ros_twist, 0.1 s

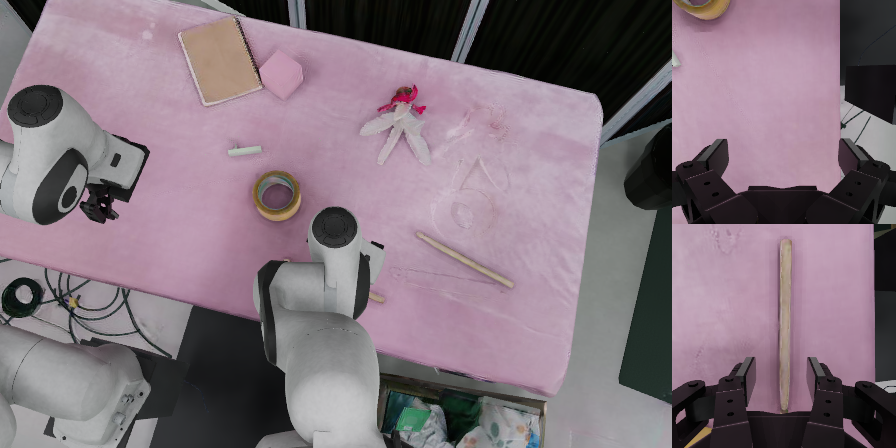R 340 -149 119, 0 0 -100, -100 9 0, 40. L 331 246 301, -2 -2 -100, -100 1 1, 85. Camera 103 -225 1355, 26 8 -96, 29 -96 0

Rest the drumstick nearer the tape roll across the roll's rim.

right_twist: {linear: {x: -0.007, y: -0.012, z: -0.002}, angular: {x: 0.00, y: 0.00, z: 0.00}}
right_gripper: {position: 0.040}
left_twist: {linear: {x: 0.000, y: 0.000, z: 0.000}, angular: {x: 0.00, y: 0.00, z: 0.00}}
left_gripper: {position: 0.085}
